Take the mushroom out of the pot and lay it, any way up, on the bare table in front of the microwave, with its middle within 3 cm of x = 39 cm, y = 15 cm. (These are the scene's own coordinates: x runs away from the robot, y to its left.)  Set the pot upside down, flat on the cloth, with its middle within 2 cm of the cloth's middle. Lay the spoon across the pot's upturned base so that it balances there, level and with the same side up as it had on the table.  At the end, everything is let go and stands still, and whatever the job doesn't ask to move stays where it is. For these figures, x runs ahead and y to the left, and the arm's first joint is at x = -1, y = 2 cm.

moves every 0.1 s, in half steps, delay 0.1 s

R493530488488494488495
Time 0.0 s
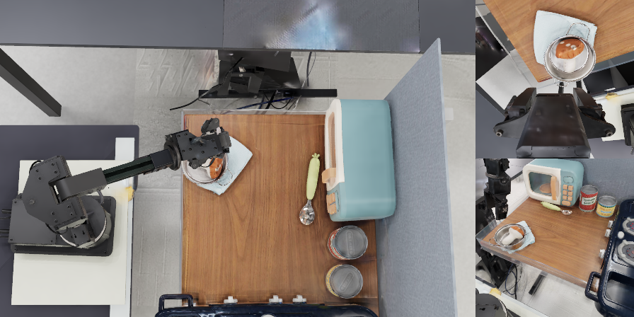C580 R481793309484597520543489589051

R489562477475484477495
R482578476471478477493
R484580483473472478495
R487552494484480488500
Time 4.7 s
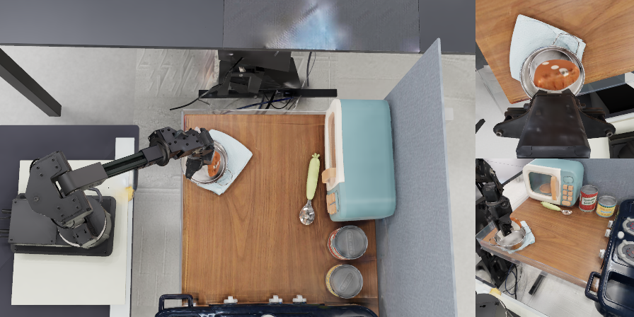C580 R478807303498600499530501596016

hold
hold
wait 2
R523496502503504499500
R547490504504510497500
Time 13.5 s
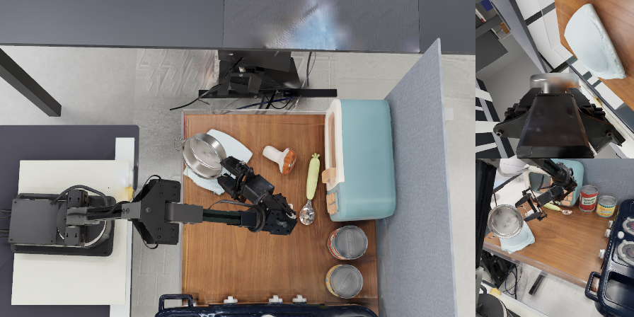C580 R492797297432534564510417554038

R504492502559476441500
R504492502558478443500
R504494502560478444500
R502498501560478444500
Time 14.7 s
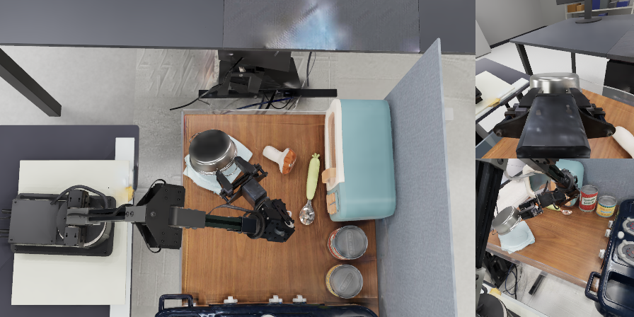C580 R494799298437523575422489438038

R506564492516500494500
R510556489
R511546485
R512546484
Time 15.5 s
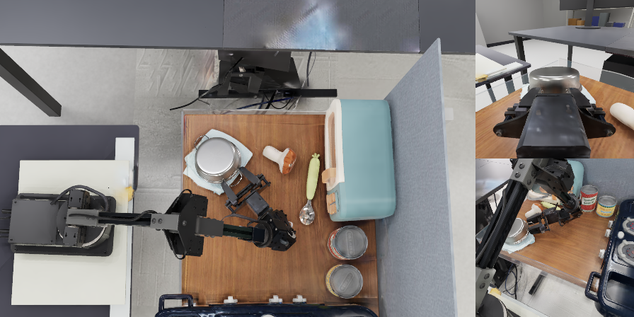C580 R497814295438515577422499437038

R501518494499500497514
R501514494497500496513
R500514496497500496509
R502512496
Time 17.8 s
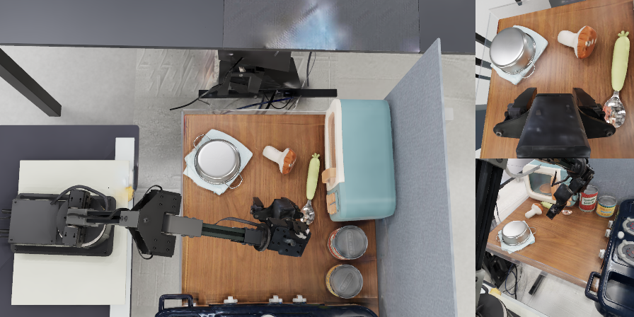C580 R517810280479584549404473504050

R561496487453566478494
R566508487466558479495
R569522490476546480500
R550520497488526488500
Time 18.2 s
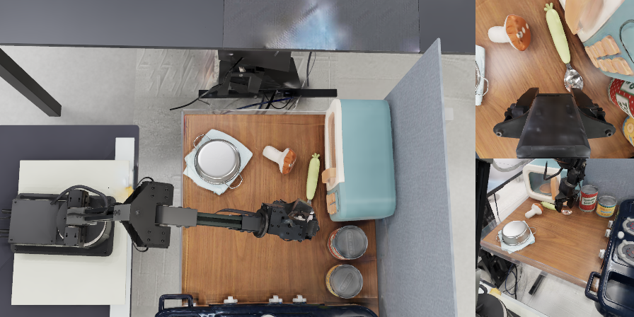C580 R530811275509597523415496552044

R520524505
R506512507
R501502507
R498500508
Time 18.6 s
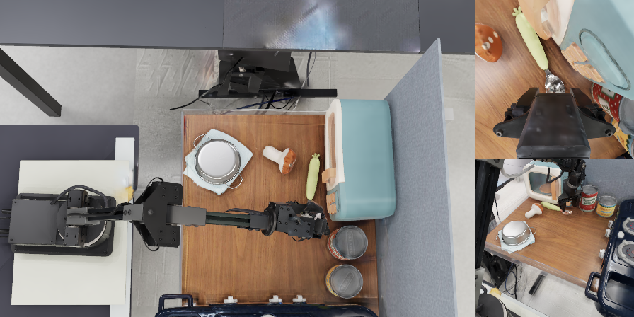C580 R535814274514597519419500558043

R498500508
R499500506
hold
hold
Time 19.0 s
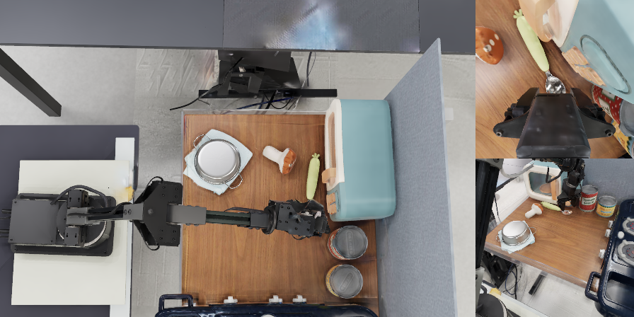C580 R535814275514597519419500558043

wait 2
R499512502
R499524502
R499536502
R501544503
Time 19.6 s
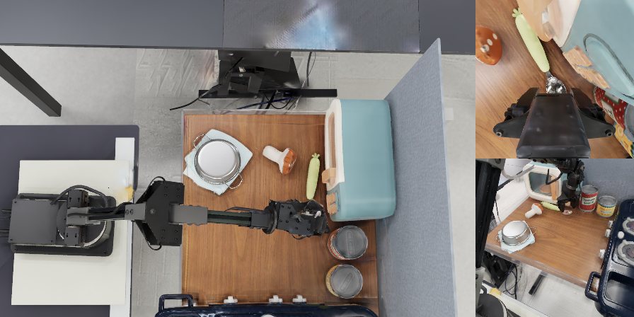C580 R535816275514597519419500559043

R499534502
R496520503
R497508501501500498460
R499504502501498498460
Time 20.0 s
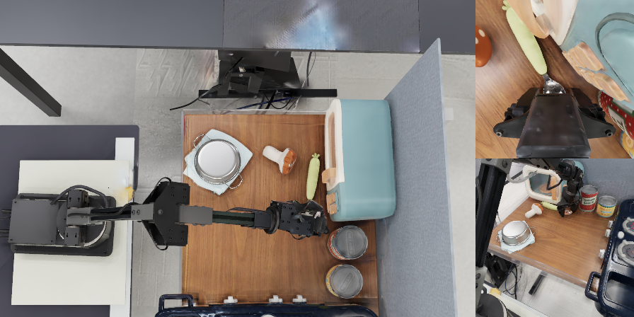C580 R536821275513597518419500559036

R497504501502498501470
R497508501502500501488
R496510498501500503494
R494512499501500503494
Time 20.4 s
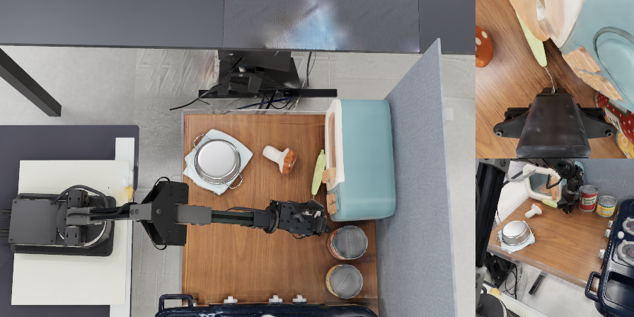C580 R536820276515597518418502558006

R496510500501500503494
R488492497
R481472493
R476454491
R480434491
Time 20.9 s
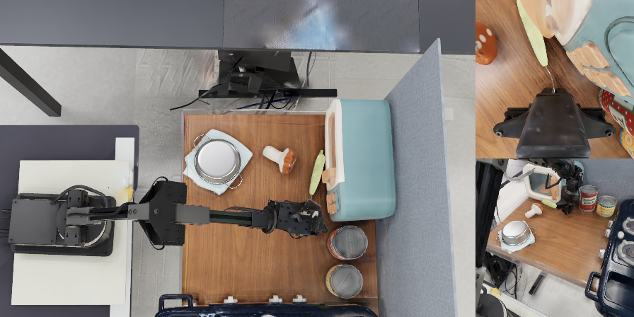C580 R534820276513597519418500558006

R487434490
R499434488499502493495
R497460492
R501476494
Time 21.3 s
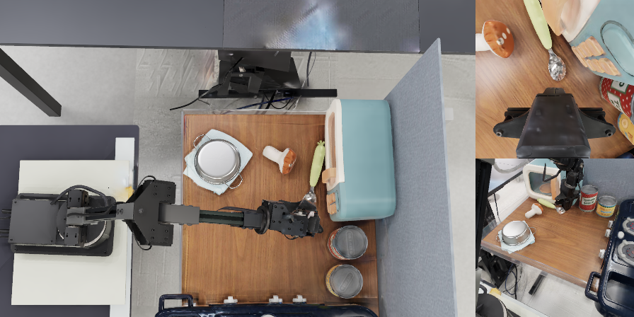C580 R531812275512597519418499557000

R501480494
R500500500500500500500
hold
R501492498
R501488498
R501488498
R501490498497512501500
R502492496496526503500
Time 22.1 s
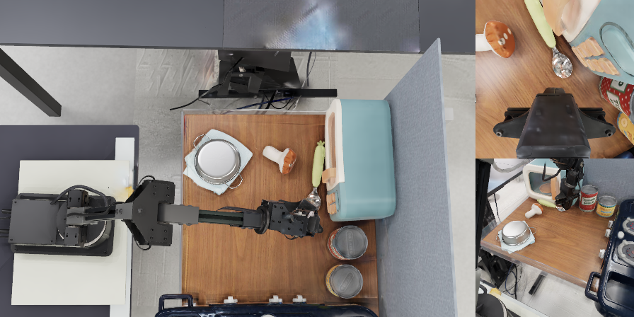C580 R531812275512597519419498559000

R505492498496550505514
R506494501492572507514
R510494507491576505529
R513494510493576501520
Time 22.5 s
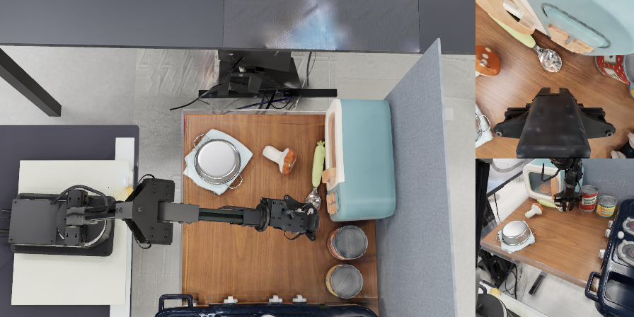C580 R530813274511599511453495588017

R516494512493576497526
R520494509492576494517
R524498511495572491511
R527500513496568489500
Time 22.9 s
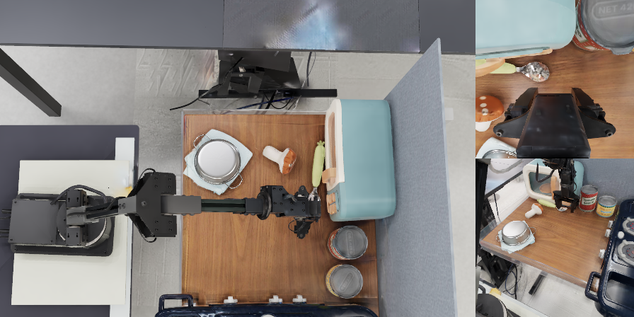C580 R532814275512599499512499599047

R525498512496536489500
R522498510497504492500
R515494505
R511490501
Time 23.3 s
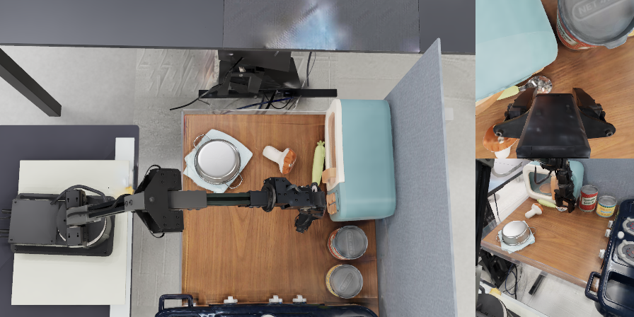C580 R535816277514599494534500594049

R507488499
R508486502
R508488502
R509488500
R506488501
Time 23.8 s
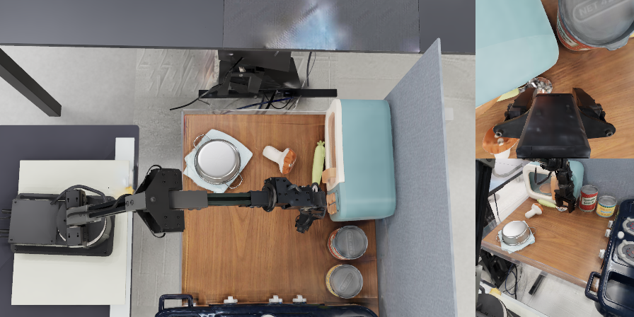C580 R536816277515599494535501594049

R504492502
R502496501
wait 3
R502506501
R502512501
R502520501
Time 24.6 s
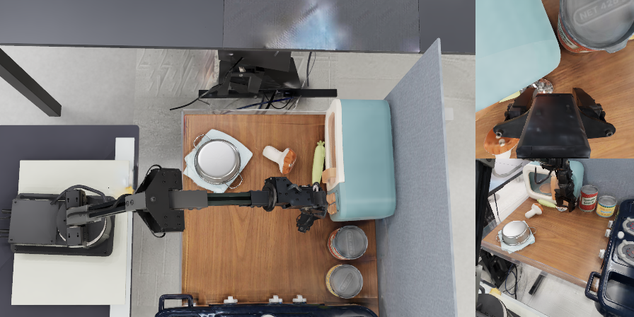C580 R536816277516598494535500594049

R499524502
R497524501
R497518501
R497512501
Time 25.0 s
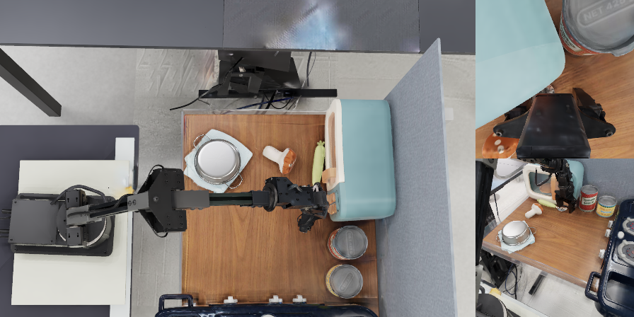C580 R537818277517598494535500594049

R496508500
R496508498
R498506499
R497506501
R496506498
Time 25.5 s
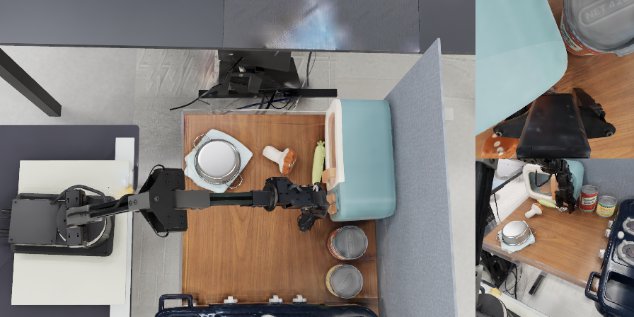C580 R537818277517598494534500594049

R498504499
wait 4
R497502496
R495502491501500503500
R492504485502500505500
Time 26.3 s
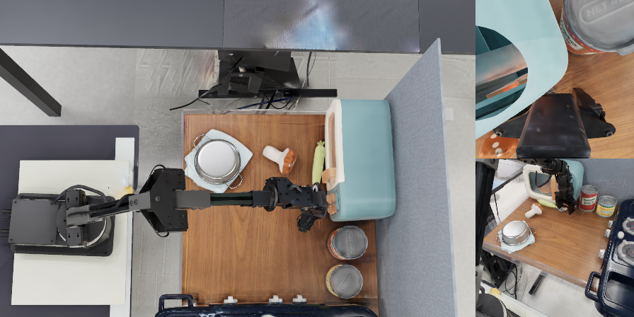C580 R537819277517598494534500594049

R489504477504500506500
R485504471503500508500
R482500467503502508500
R481496469503502508500
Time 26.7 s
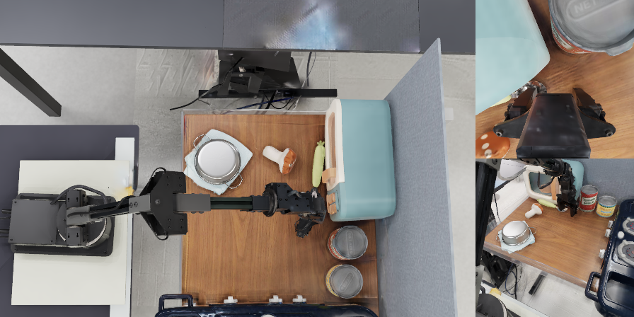C580 R535820274514599494534501594049

R481496471503500508500
R485496475503500508500
R488496479504502506500
R492498485
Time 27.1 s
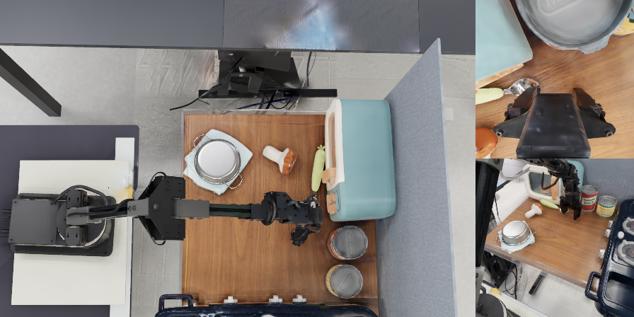C580 R533821271510599496533501594050

R494498490
R494500495
R494496493
R494496493
R494498495
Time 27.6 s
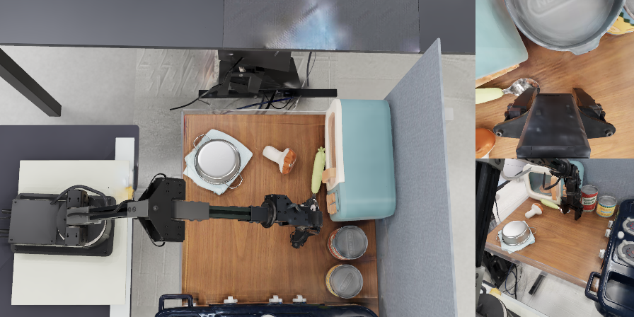C580 R533821270510599496534500594050

R497498496
hold
hold
hold
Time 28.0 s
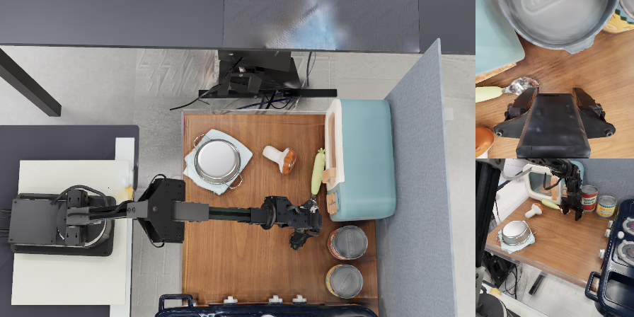C580 R532821269509600497534500594050

hold
R499500497
R497502492
R496500485
R494498480
R494500475
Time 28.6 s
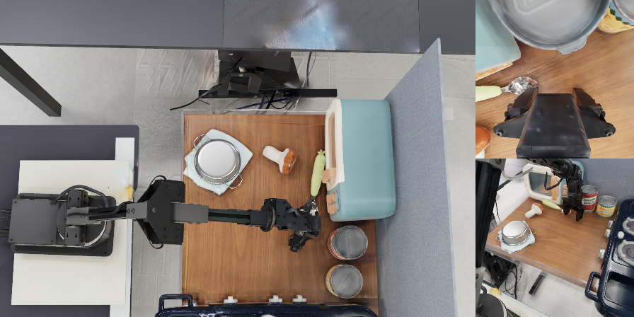C580 R531820268508600497533500594050

R495500473
R497500479
R498500486
R501500494
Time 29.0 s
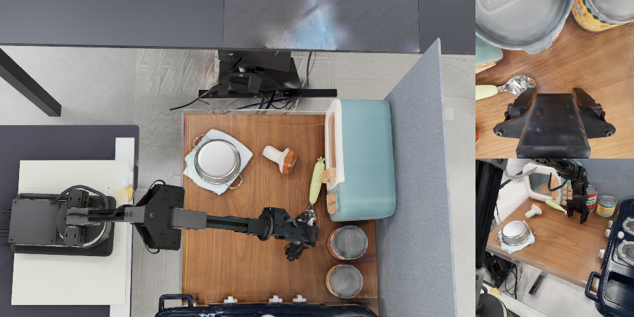C580 R530821263507600497534501594050

hold
hold
R504498500
R504498502
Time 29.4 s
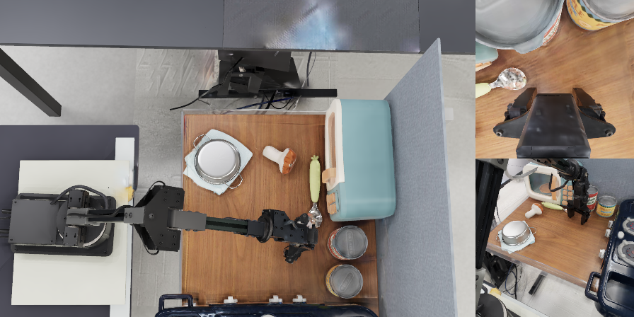C580 R529821263506600497534501594050

hold
hold
hold
R500486500
R498472499
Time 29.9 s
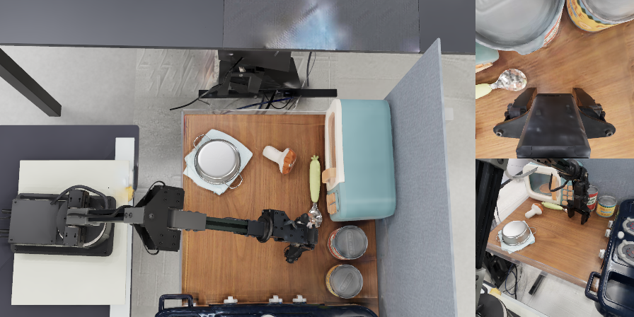C580 R530821263507600497534501594050

R498466508509470491500
R499468522517440484500
R502476523516432476500
R508484521513430473500
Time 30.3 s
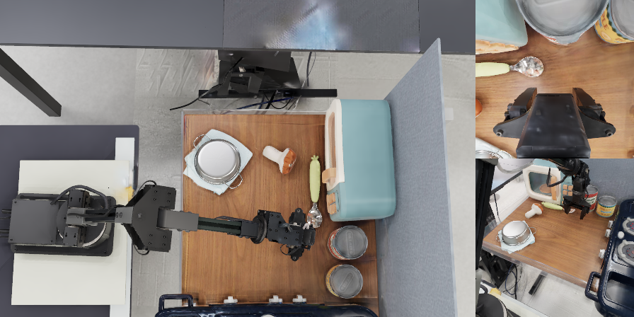C580 R530816266515599508503492600050

R509490524510428469500
R514494527505428465500
R522500524501440465500
R531508523498448466500
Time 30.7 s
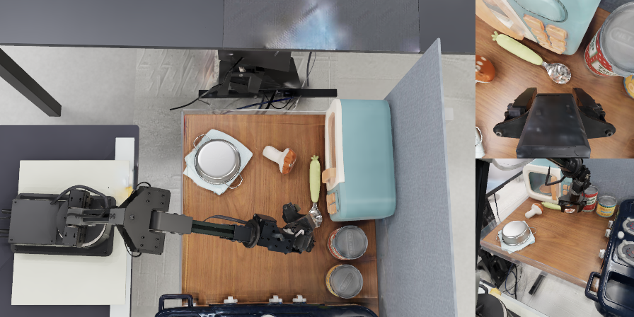C580 R533814271530592526448492585050

R524512514500474482500
R514514507
R507510503
R504504502
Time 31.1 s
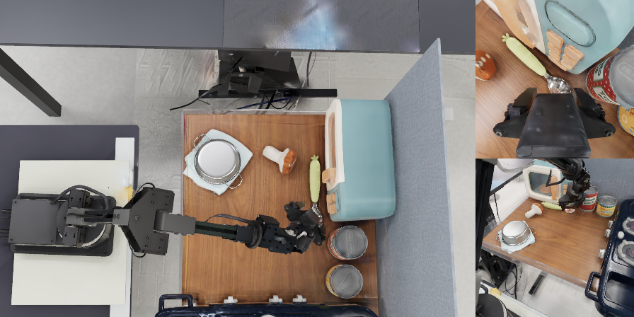C580 R537814273536588531434500575050

R504504502
R503504504
R503504504
R502504501
hold
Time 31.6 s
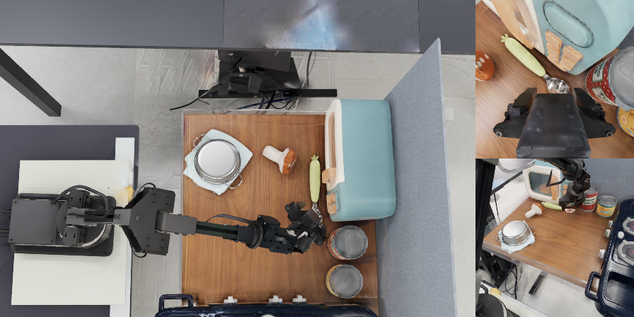C580 R537814273536588531434500575050

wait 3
R500504500
R500508500
R502518496
R503526495
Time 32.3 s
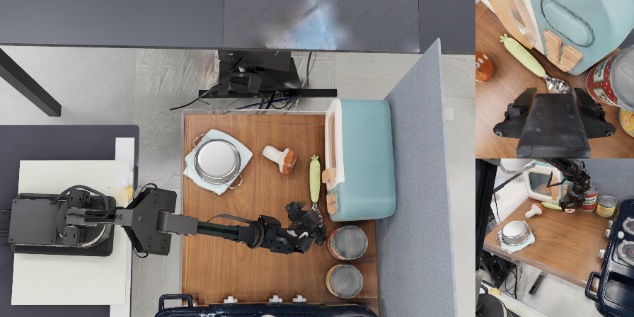C580 R537815274536588532434499575050

R503526495
R503522495
R503512493
R503508495
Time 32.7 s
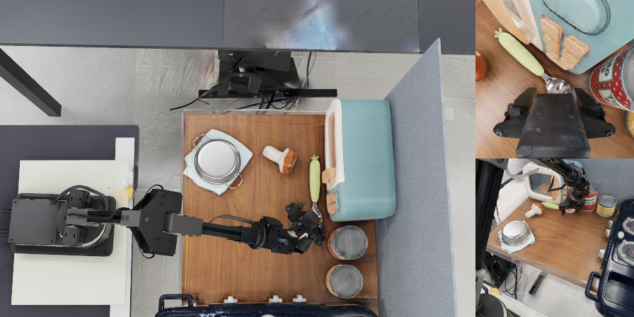C580 R537820274535588532434499575050

R501502498
R497500501
R497498507
R496498514498498499500
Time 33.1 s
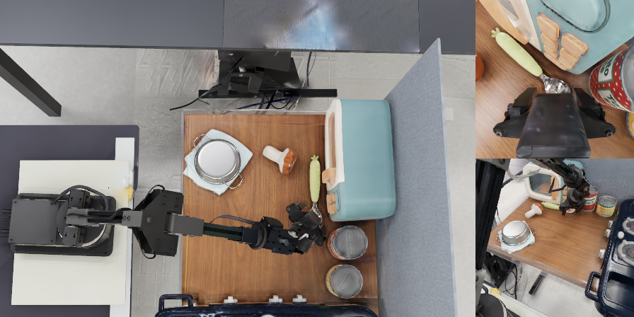C580 R538821273536588532435499576050

R488498512493496506500
R481498511488494512500
R480496510483494516500
R479496512483492518500
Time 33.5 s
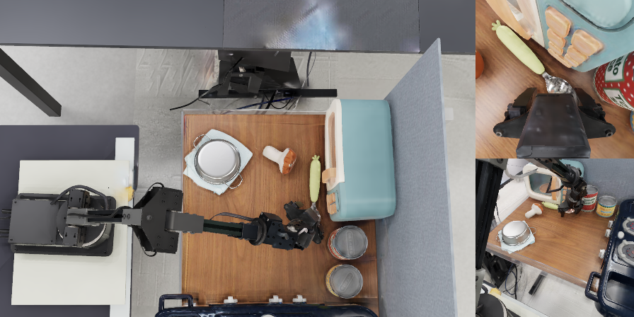C580 R536822274531591527434500575050

R484496510487492514500
R489496510491494509500
R493496506496498503500
R496496503
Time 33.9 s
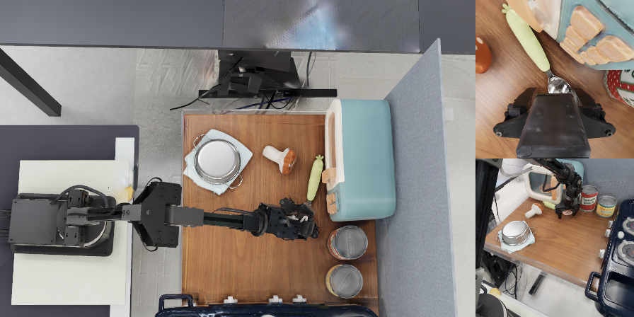C580 R533822275522595521432500573050

R499496502
R499494502
R499494502
R500494500
R500496500
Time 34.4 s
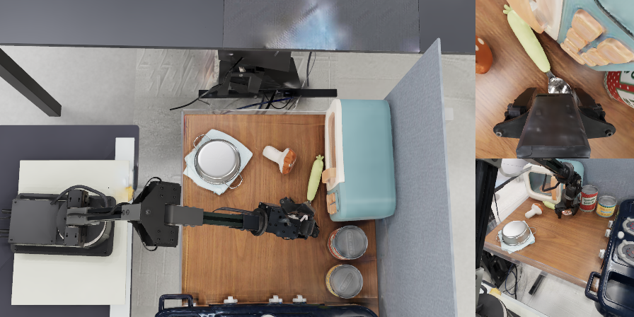C580 R533821276522595520432500573050

R497498501
hold
hold
hold
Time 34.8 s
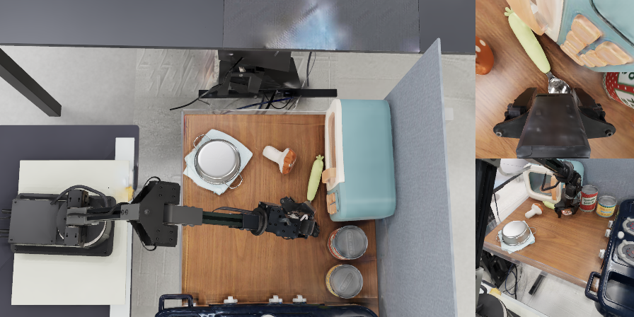C580 R533821276523595520431501573050

hold
R493502501499496502500
R491502500496494503500
R487502505496492503500
R485500513496488503500
R479500512496486503500
